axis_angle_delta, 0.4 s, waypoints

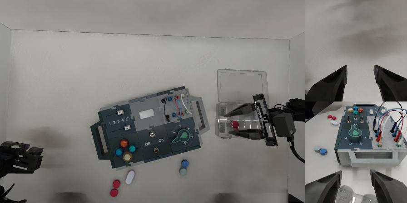R 365 -248 129, -22 82 -53, 96 27 1, 48. L 280 379 113, 0 1 -100, 26 97 1, 39. Camera 420 9 631, 3 -2 -100, 1 -100 2

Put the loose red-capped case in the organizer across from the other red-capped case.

right position: -12.1 12.5 1.9; rotation: -0.47 -0.46 0.75 26.9; gripper: 4.7
left position: 0.0 0.0 0.0; gripper: 4.0
